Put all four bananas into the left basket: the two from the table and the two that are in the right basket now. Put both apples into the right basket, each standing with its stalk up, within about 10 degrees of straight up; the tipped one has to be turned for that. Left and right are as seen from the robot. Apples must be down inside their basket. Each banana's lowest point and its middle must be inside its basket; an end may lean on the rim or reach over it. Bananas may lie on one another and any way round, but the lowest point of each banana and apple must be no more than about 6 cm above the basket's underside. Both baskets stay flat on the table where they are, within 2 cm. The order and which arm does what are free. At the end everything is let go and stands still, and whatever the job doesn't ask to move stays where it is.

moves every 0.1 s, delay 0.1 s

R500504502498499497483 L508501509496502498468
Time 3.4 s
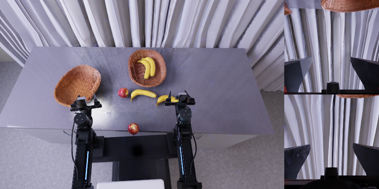C561 R551707369497506600400497497084 L417705362485504599401498485084

R500508503495497494483 L517502518492505496468
R499509504494496493490 L522495524493505496481
R498507504495495493500 L523486527497505496500
R499505503496495492500 L524488528498504496500
R500505503495494492500 L525491527497504497500
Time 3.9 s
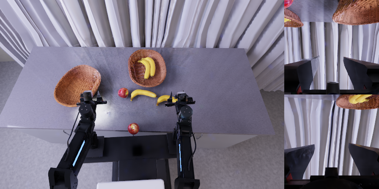C561 R551713371494515599400506493067 L426711371493522597400500493052

R499507503495494493500 L525493527497503497500
R499506504495494494500 L525496527497503498500
R499506503495493494500 L526499527497503498500
R500506503495493494500 L527500526497503498500
R499507503495493494500 L527502526497503499500
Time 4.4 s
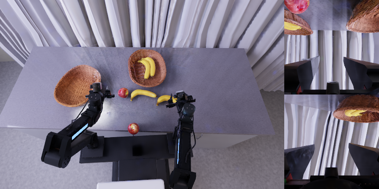C561 R552718372488526596402515484067 L438716382500534594400502500052

R499507503495493494500 L527503525497503499500
R500507503495493495500 L527504525497503499500
R501508503495492496500 L528505525497502499500
R501508503495492496500 L528507524496502499500
R500507503495491497500 L528508523496503499500
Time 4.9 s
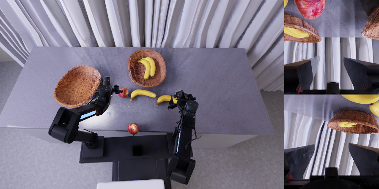C561 R552724373481538590406520472067 L450722392506543590400501506052

R500508503495491497500 L528509523496503500500
R500509503494491498500 L529511523495503500500
R500510503494491499500 L530510523494503500500
R501511503494491500500 L530511522494503501500
R501511502494491500500 L530511522493503501500
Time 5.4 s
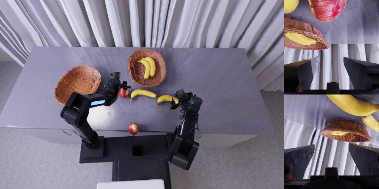C561 R553729374472548583411519459067 L462729403510552585401501511052

R501511502495490501500 L530512522493503501500
R500512502495490502500 L530511523493503500500
R500512502495490502500 L530511522492504500500
R500512502495491503500 L530511522492504501500
R500513502494491504500 L530512522492504501500
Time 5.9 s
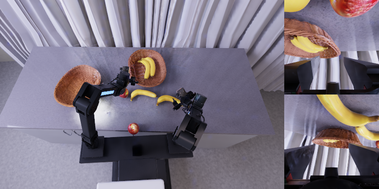C561 R555736375461556573417513446067 L475735413513562577401501516052

R500514501494491504500 L530513521492503502500
R499514501495491504500 L529514521491503502500
R499514501495491505500 L529515520491503502500
R499514501495491506500 L528517519491503502500
R498509500497494505500 L518512511494502501500
